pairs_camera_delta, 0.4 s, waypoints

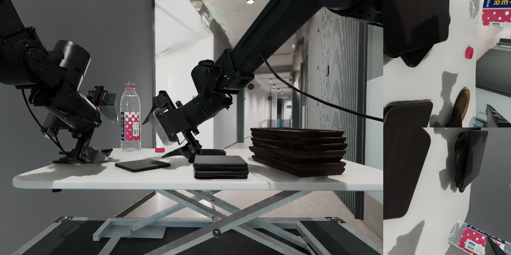R -85 27 589, -78 51 36, -51 -85 9, 88. L -186 25 545, 20 47 86, 11 -88 45, 88. Camera 107, 0 -100 -4

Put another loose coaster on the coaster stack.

R: position x=+1 y=+3 z=-3 rotation rx=-1.6 ry=-0.4 rz=-0.5 | L: position x=+8 y=+6 z=-5 rotation rx=-1.2 ry=+0.5 rz=+0.1
